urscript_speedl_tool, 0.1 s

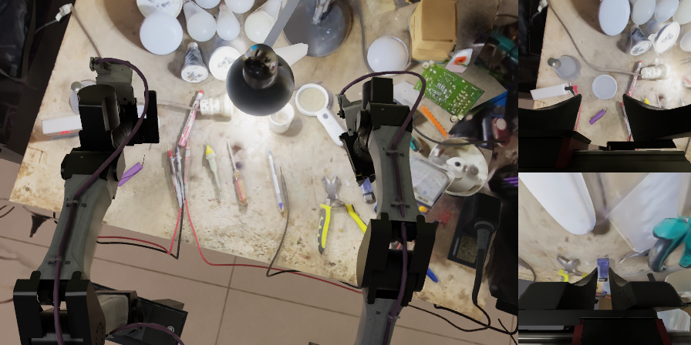R 223 1137 231, -2 100 -6, 96 4 29, 22. L -250 1036 330, 2 71 71, 100 0 -3, 86. Camera 1154, 0 98 21, 100 0 0

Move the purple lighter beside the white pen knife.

speedl(in_tool([-0.001, -0.156, -0.078, -0.03, 0.10, 0.27]), a=5) # right
rq_move(222) # right
speedl(in_tool([0.000, 0.000, 0.000, 0.00, 0.00, 0.00]), a=5) # left
rq_move(1) # left
